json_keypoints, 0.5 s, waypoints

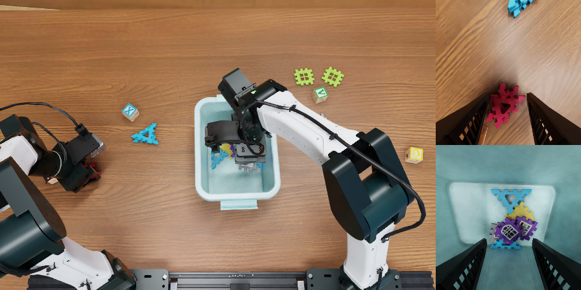R 313 -21 60, 0 10 -99, 100 7 1, 69. L 268 359 27, 20 -28 -94, -73 -69 5, 59. Camera 13 33 896, 34 1 -94, 0 -100 -1
{"right": {"points": [312.7, -32.9, 179.4, 268.4, -23.8, 59.8, 356.9, -17.6, 60.4]}, "left": {"points": [244.2, 392.2, 139.4, 239.6, 331.9, 28.5, 296.8, 386.1, 24.7]}}

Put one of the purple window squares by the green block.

{"right": {"points": [311.3, -34.5, 145.5, 266.8, -25.9, 26.0, 354.5, -19.5, 26.1]}, "left": {"points": [245.2, 391.1, 140.4, 236.9, 328.1, 29.5, 300.8, 388.1, 25.4]}}
